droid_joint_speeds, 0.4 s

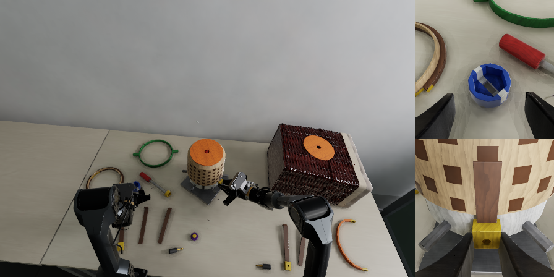R joints 21 120 -52 -51 -46 22, 392 -26 85, 49 77 -40, 84 -54 0, 22. L joints 11 111 -21 0 -49 0, 351 375 37, 81 17 -57, 19 -98 -1, 64. Camera -111 36 962, 66 2 -75, 6 -100 3

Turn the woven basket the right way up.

[0.00, 0.00, -0.01, 0.00, 0.01, 0.00, 1.00, 0.00, 0.00, 0.00, 0.00, 0.00, 0.00, 0.36]
